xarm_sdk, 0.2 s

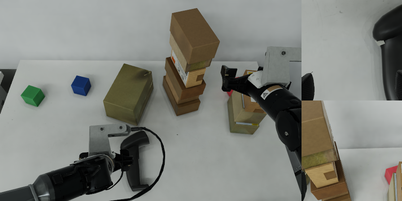R 364 -248 327, 88 10 -46, 6 -99 -10, 93. L 225 92 112, 44 3 -90, 8 -100 0, 79. Camera -19 -9 779, 55 -3 -83, -1 -100 3
right.set_servo_cartesian([363.8, -248.1, 326.5, -167.3, -61.8, -7.9])
right.set_gripper_position(843)
left.set_servo_cartesian([225.0, 91.6, 112.2, 179.7, -26.4, 5.0])
left.set_gripper_position(720)

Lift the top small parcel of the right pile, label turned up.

right.set_servo_cartesian([388.5, -224.6, 344.5, -174.8, -58.4, 3.6])
right.set_gripper_position(850)
left.set_servo_cartesian([223.8, 91.5, 107.2, 179.8, -25.8, 5.1])
left.set_gripper_position(727)
